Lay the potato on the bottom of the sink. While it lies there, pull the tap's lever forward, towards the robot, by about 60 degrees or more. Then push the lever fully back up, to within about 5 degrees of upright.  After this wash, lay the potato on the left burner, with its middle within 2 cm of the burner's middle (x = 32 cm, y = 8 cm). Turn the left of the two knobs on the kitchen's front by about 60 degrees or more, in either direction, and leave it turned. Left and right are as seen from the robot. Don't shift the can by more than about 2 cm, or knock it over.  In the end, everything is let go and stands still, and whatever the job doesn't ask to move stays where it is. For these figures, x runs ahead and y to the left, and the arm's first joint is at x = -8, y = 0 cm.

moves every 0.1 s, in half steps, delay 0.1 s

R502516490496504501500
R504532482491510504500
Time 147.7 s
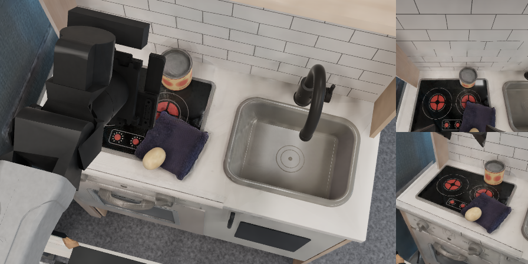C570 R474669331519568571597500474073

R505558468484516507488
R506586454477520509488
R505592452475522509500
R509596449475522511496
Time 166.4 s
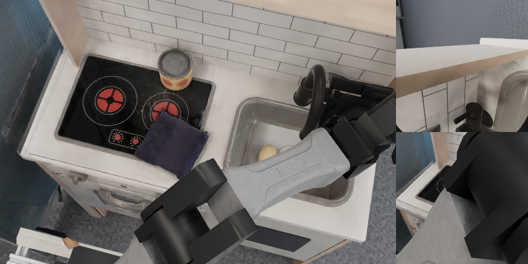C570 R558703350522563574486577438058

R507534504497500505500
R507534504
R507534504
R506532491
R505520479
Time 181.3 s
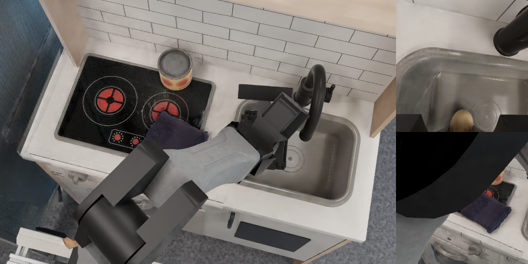C570 R534734327525586545597480483027

R502484502503500497490
R507468506505500495490
R491446496
R476424487503500497490
R453394479502500498490
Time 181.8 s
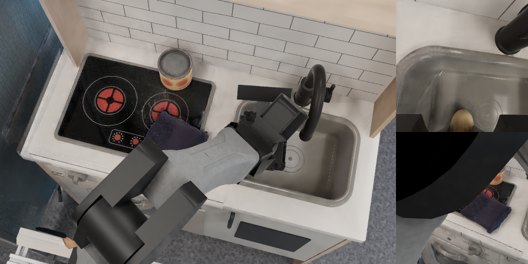C570 R532733325524587544597481483027

R446372484505500495490
R439382499510502494490
R431404513512504494490
R423428516509506498490
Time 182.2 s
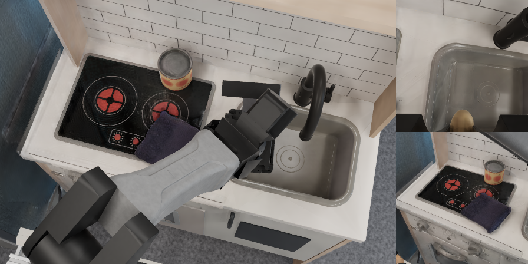C570 R524718322523586545597482484027

R443452506506508499490
R445452506506510499490
R439446507507510497490
R424438510509510498490
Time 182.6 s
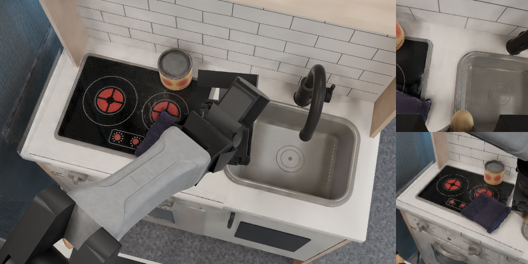C570 R513713323521586546597485483027

R444444510509508496490
R446450511509510498490
R436456510506512499490
R419456515506510499490
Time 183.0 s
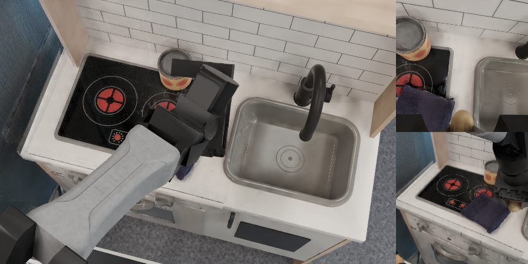C570 R503707325521585549597487482027

R442458512509510498490
R446462514509512498490
R439470517507514497490
R421472523506512499490
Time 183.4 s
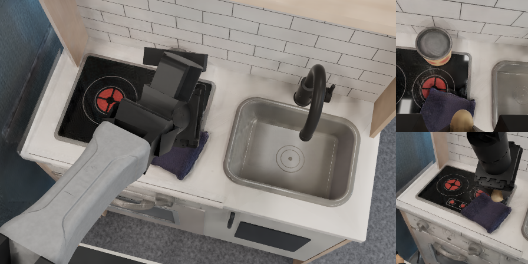C570 R492704329520584550597488481027

R443472516509512498490
R449476519509514498490
R445480527509514498490
R428482537511512498490
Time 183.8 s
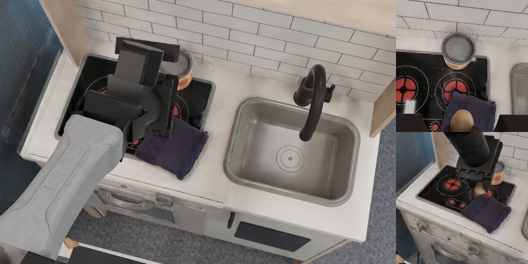C570 R481703333520584550597490479027

R448482529511512498490
R453490537509514498490
R452498542509514498490
R437502554509512498490
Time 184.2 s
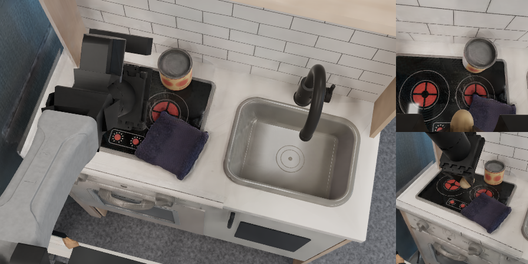C570 R471704337520583551597491477027

R457488546511510498490
R467492548513512499490
R472496553515510497490
R466504552513508497490
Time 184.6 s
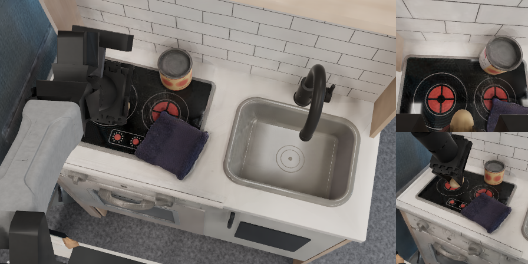C570 R463709341520584551597492476027

R475496538509506498490
R484494533509508498490
R490494535511508496490
R490496537511506496490
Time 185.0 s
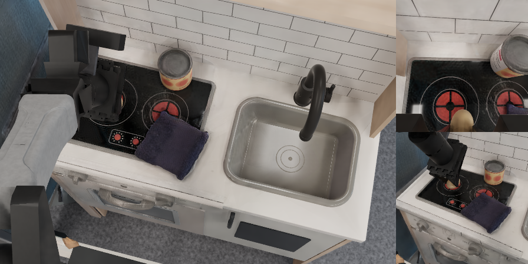C570 R459713344521583551596492474027

R489494530509504496490
R492494527509504498490
R492494525509504498490
R491498523507502497490
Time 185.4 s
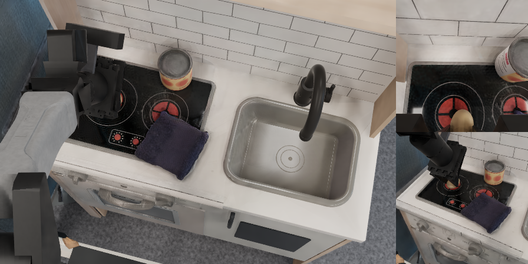C570 R459716347521582552596492473027

R492496519505502497490
R490498516505502497490
R492498519507502497490
R492496517505502497490
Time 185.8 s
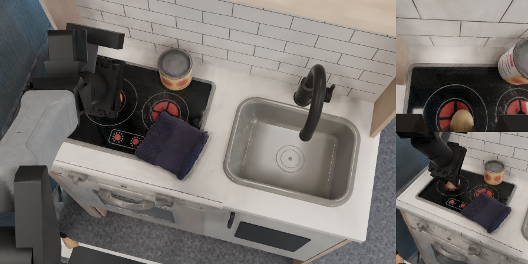C570 R458717348521582553596493473027

R494496509
R492496508
R492496508
R494496509
R492496508
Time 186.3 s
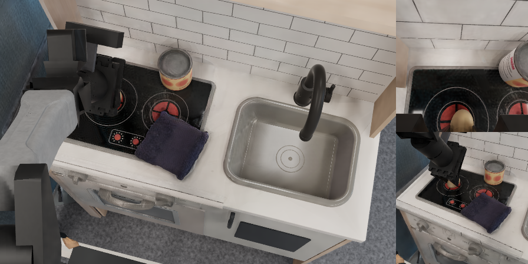C570 R458717349521581554596492473027

R494494509
R494496507
R495496505
R497496503
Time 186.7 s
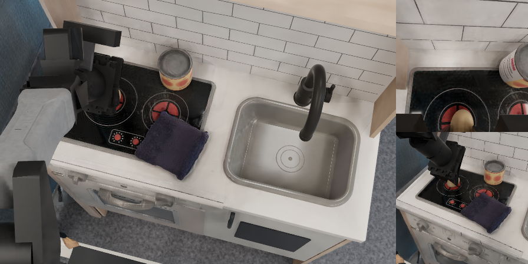C570 R458717350523581554596491472027

R497496503
R498496502
R500496502
R500496502
R500496502
R500496502
R500496502
R500496502
R500496502
R500496502
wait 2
R500498500502500498526
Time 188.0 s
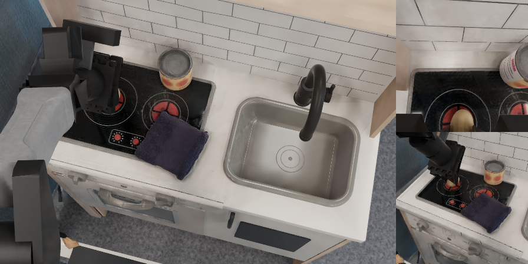C570 R457717350523581554596491472027

R500498500502500498526
R500498500502500500519
hold
hold
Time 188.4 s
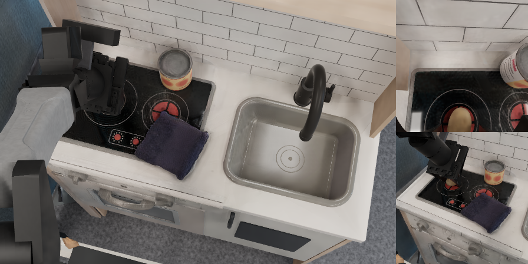C570 R457717350523581554596491472053

hold
R502474502508500500500
R501450504514500501500
R493442476514500501500
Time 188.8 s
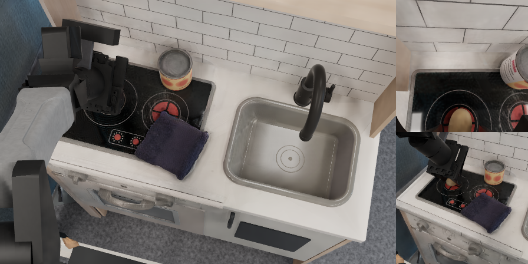C570 R457716350523580555596492472053

R485444447514498501500
R486470446506498499500
R484488433500498500492
R485494421498500502492
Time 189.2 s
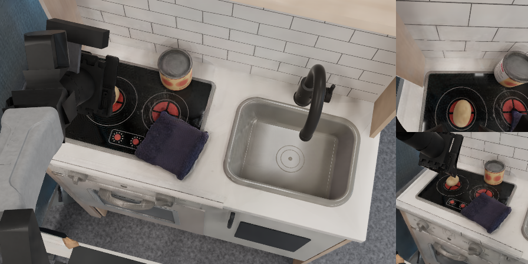C570 R455706346521575563596495474049

R482488406
R481478410502500500496
R483476412504500499495
R485482411504502499500
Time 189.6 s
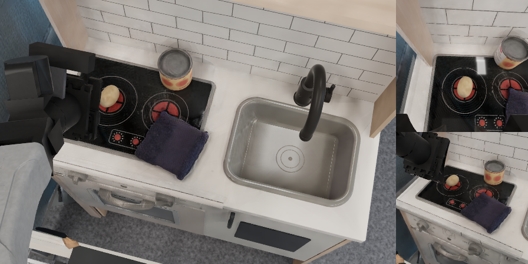C570 R450702333517575564597497477039

R496494438
R496506438503504497491
R492518424503502495491
R486524407503500495500
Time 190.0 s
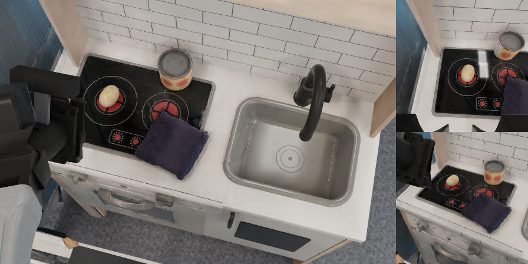C570 R446699323515572568598498480030

R487540421508500494489
R490560436512500492485
R493578441510500490500
R505558458506504491500
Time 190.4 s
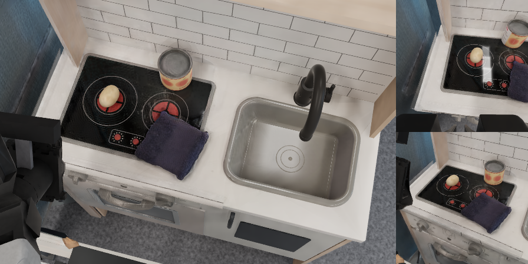C570 R441705311511567573599498487015

R506558473508506492488
R502566484514506493489
R498588473510502492500
R512570474502506490506
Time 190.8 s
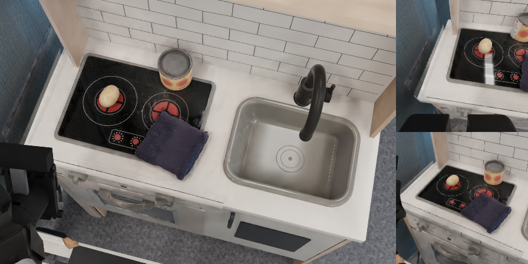C570 R437713308508561579600499490001

R511562496497510493496
R502552519498512498500
R500556516494510499500
R512556509488510497500
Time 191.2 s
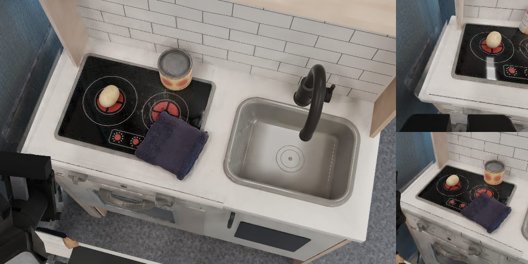C570 R434721311509558581599500489000

R515548507490510498500
R515540507490508498500
R511530505492506500500
R509524504494506501500
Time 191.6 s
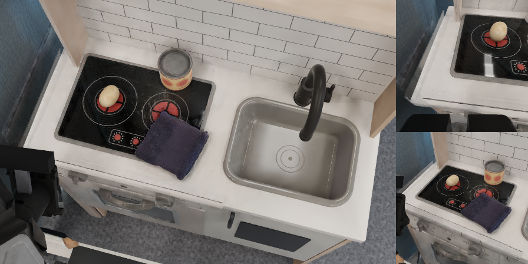C570 R434727313511561579599499487000

R506520508
R506520508
R509518506
R509516504
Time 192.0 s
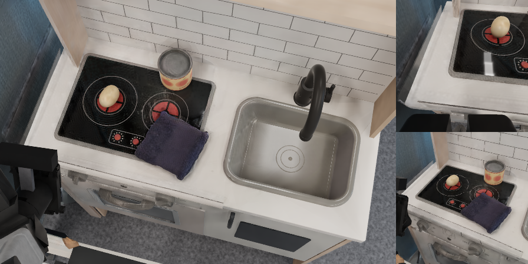C570 R434730314512561578599499486000

R509518504
R510516502
R511514498
R511510496
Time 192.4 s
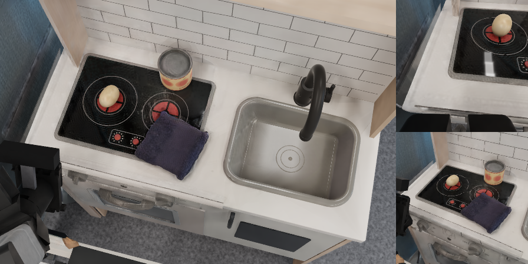C570 R434731315512561578599500485000

R511508496
R511508496
R509506496
R505506497
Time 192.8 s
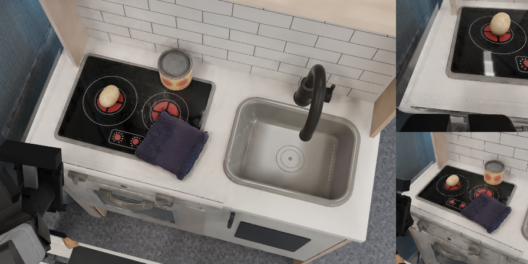C570 R434731316512562578599500484000

R505504497
R503504497
hold
hold
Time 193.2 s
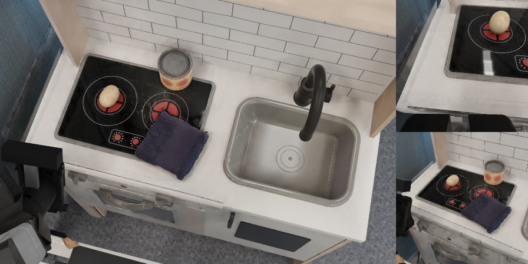C570 R435732315513562577599499484000

R512500494502510498500
R520500492504522499500
R526498492507528497500
R532494493509534498500
R530494492511532498500
R530494494511530498500
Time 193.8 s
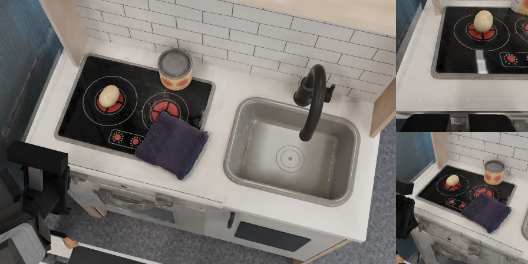C570 R438732315522561576596499473000

R532498493505524497500
R535504491499520496500
R531512490492510498500
R529518490485502501500
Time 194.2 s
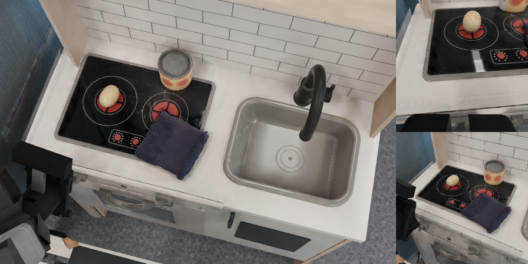C570 R440732314526560575594501467000

R519522490481490502500
R510522490479478501500
R507500487484480498514
R502480484488484497505
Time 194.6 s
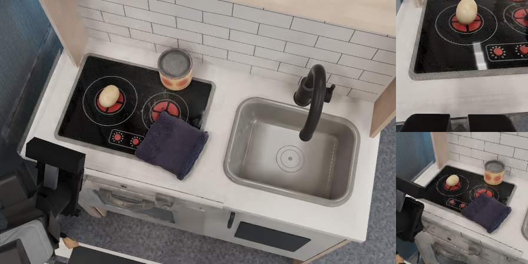C570 R443735313522568570595501469000

R486442491504490499516
R470410504520492500509
R453388516526496502540
R445374525526500502532
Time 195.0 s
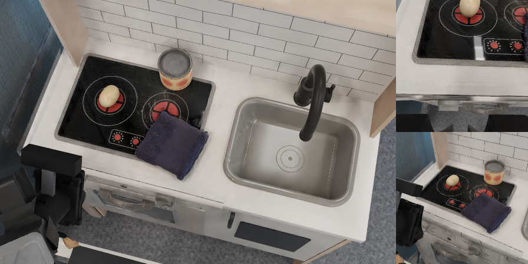C570 R443729307519571568597495477025

R448382529521508505540
R455394529521510507522
R472428524517512506511
R485454519515510507500
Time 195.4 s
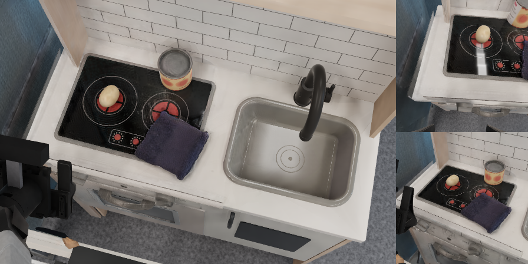C570 R435715309518568571598495479075

R495470513513508505500
R493474511509506504500
R494476509509506504500
R493474511509504504500
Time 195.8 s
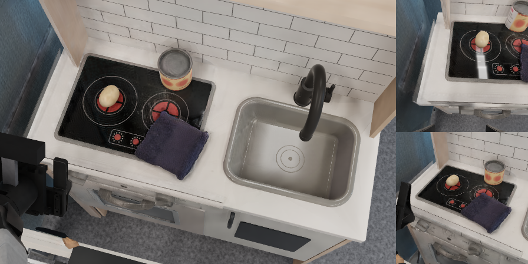C570 R435714309519566572597496477074

R493476511509504504500
R494482507507502504500
R497492503
hold
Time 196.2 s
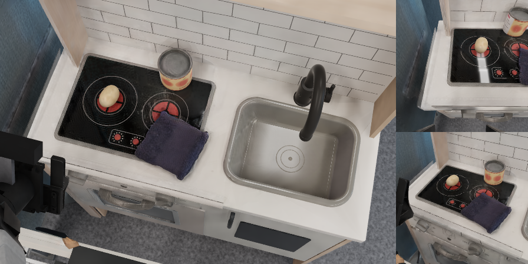C570 R434711311520564575597499475074

hold
hold
hold
hold
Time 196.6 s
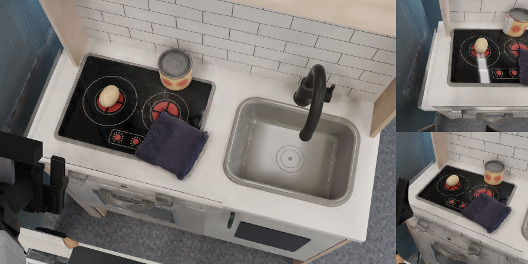C570 R434711311520563575597499475074

hold
hold
hold
hold
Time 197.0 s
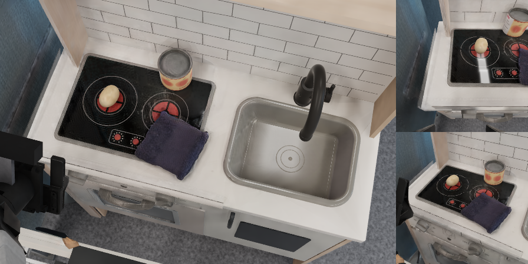C570 R434711311520563575597499475074

hold
hold
hold
hold
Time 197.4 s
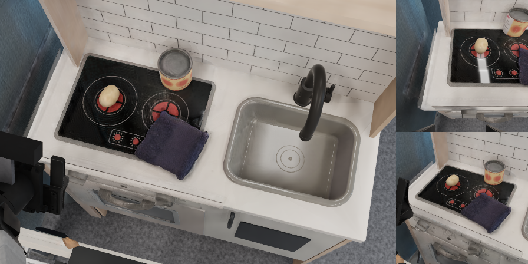C570 R434711311520563575597499475074

done
